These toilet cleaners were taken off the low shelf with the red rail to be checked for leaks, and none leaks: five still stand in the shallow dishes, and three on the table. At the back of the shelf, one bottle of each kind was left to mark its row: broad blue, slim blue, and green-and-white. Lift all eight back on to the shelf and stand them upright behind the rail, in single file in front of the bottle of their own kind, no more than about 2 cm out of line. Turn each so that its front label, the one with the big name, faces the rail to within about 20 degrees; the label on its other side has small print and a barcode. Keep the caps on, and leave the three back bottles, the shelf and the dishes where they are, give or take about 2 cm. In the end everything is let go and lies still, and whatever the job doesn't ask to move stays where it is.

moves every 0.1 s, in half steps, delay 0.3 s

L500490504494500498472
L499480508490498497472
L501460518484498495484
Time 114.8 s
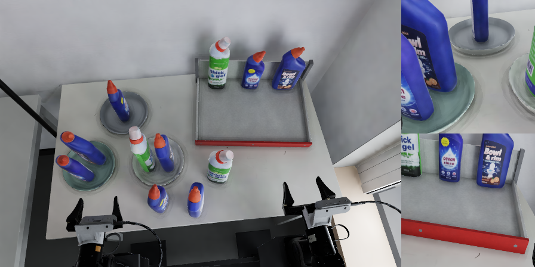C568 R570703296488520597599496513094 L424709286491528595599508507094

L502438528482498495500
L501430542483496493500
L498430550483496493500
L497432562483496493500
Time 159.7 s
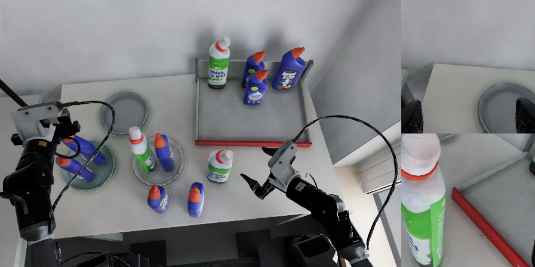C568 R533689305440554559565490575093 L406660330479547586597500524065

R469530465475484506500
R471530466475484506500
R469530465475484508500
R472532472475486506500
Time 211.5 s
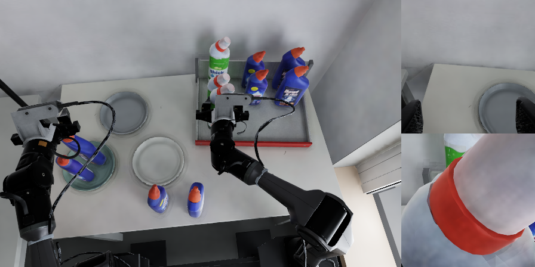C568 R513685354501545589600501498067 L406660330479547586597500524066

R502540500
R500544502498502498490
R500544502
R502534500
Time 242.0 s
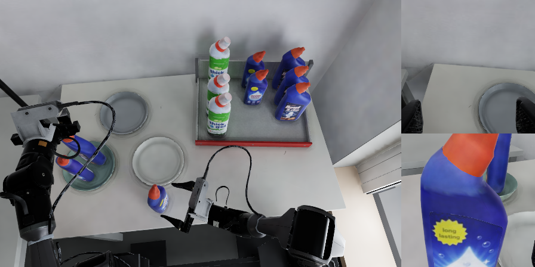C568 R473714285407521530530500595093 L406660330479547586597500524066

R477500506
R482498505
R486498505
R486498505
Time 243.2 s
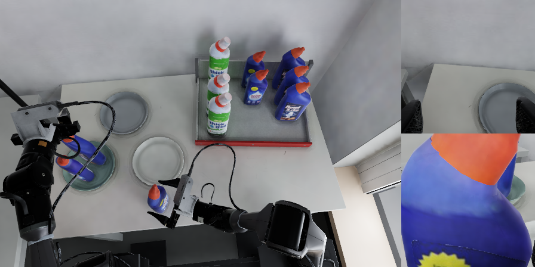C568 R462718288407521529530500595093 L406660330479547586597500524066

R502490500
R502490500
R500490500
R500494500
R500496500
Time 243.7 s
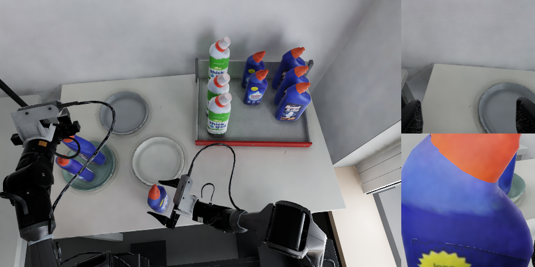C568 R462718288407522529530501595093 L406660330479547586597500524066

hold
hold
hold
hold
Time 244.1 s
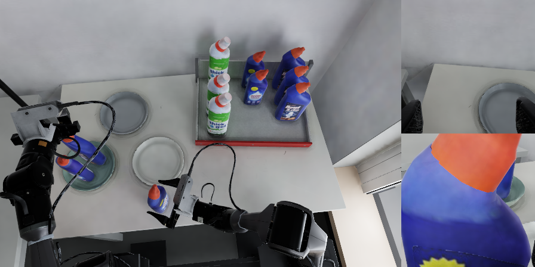C568 R462717288407521529530501595093 L406660330479547586597500524066

R500500500500500502460
R500500500500500502460
R500500500500500502465
R500500500500500500476
R500500500500500500477
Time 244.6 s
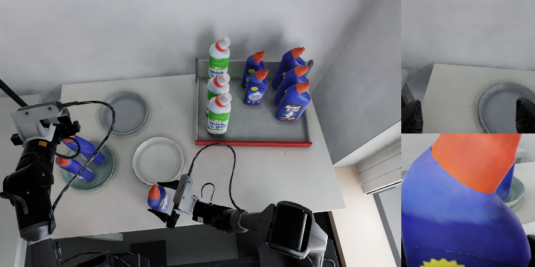C568 R462717288407521529530501595074 L406660330479547586597500524066

R500500500500500500477
R500486500
R500470500
R500450500
R500430500
R496422500501500508490
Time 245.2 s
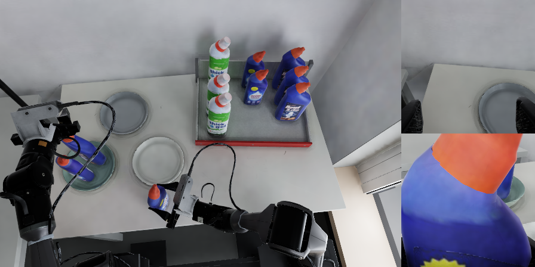C568 R462717288407522529530501595068 L406660330479547586597500524066

R492420499503500512490
R490432501505500514490
R490446501505500514490
R490454503505500514490
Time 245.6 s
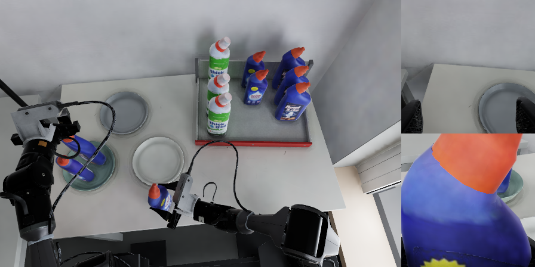C568 R464714287408527529531501595068 L406660330479547586597500524066

R490456503505498512490
R490456503505498514490
R490456501503500514490
R490460501503500512490
R494468500503498510490
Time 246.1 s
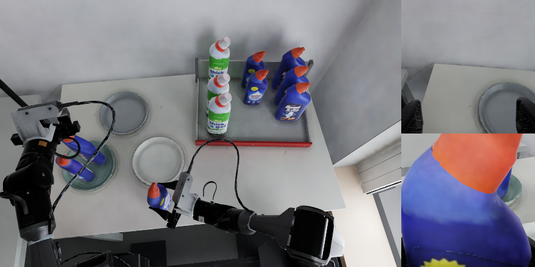C568 R464711287408527529531501595068 L406660330479547586597500524066

R496482502502500506490
R498494500
hold
hold
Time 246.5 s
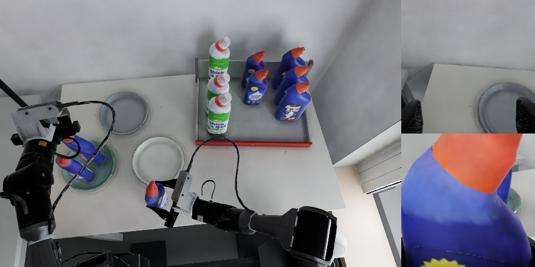C568 R462707288407522530530501595068 L406660330479547586597500524066

hold
R523500514500506500490
R548498530500512500490
R569496544500518500490
R580500555500524498490
R584502557500524496490
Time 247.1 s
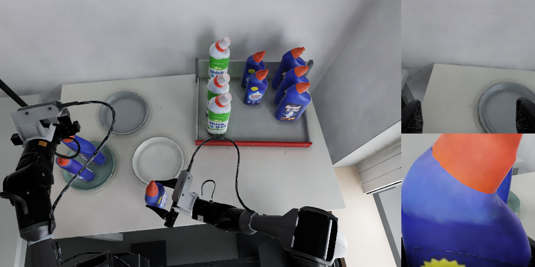C568 R463706288407521530531501595068 L406660330479547586597500524066

R561506543500518496490
R561508541498520496490
R567508544498522496490
R578508552498526496490
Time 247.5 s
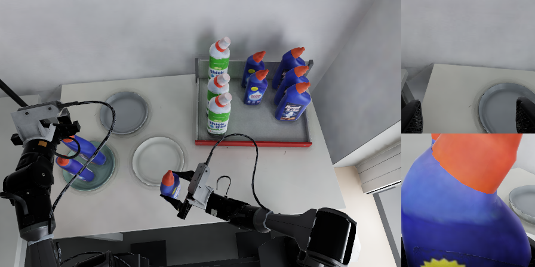C568 R473703294410520539540501592068 L406660330479547586597500524066

R561512543498520496490
R561516541498520494490
R565516543498522494490
R578514552498528494490
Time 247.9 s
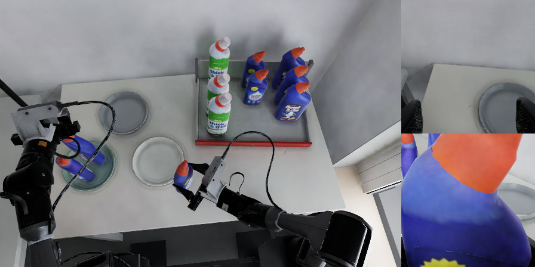C568 R483701301414519548549502587068 L406660330479547586597500524066

R559518541496522494490
R559520541496524494490
R565522543497526492490
R576522552497530492490
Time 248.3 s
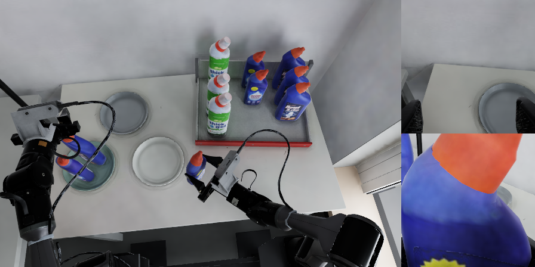C568 R493700308421518559560502580068 L406660330479547586597500524066

R582522557495534492490
R582522557495534492490
R574524552493532491490
R574526554493532491490
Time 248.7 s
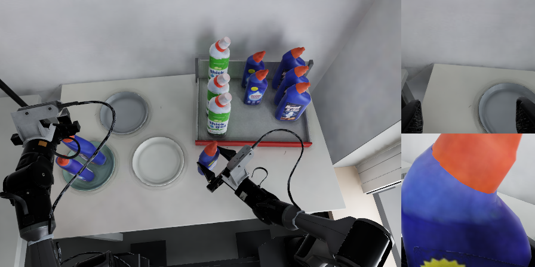C568 R503698316430517570571502570068 L406660330479547586597500524066

R574528556493534491490
R570526554493532491490
R566524557495532492490
R563524563495530492490
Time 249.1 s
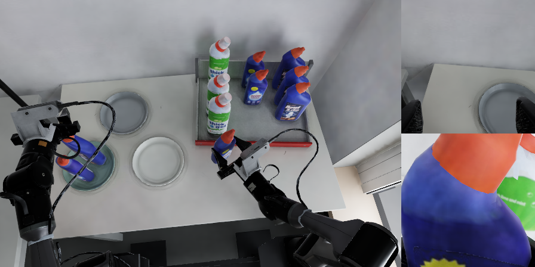C568 R513697324442517580581503558068 L406660330479547586597500524066

R561526567495530492490
R558530573495528492490
R554532575495528492490
R552532578495526494490
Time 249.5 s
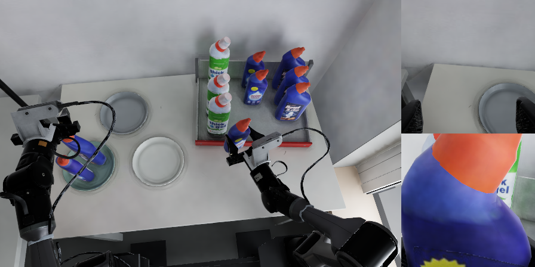C568 R525697332458517589591503542068 L406660330479547586597500524066

R536530555495518494490
R532530557495516494490
R531532563495516494490
R538532577496520494490
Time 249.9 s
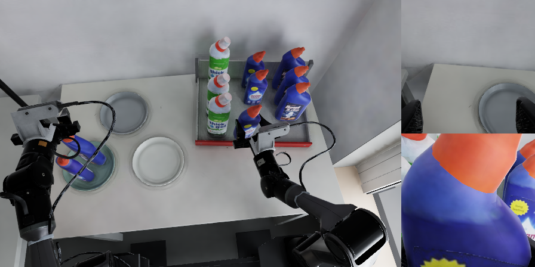C568 R535699345475518595597503525068 L406660330479547586597500524066

R530530557496514494490
R530528557496516494490
R527526558496518494490
R529524563496518494490
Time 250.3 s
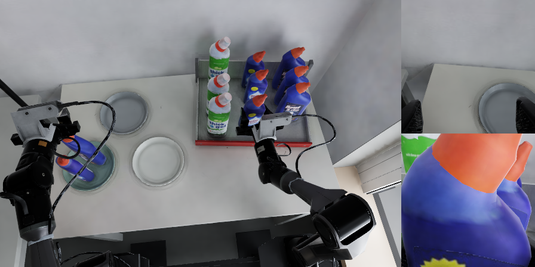C568 R540701356485519597599504515068 L406660330479547586597500524066

R522520546496514494490
R516530529496512494490
R509538519496512494490
R503534510496508494490
